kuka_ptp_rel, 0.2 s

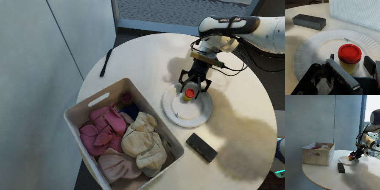R joints -25 18 -26 -119 57 87 34, 454 -199 34, 33 83 -45, 93 -37 0, 67. Camera 629 255 865, 4 -46 -88, -100 -8 0

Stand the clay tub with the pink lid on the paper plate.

PTP_REL {A1 0.04, A2 -0.41, A3 -0.15, A4 0.10, A5 -0.54, A6 -0.09, A7 0.53}
GRIP(65.8)
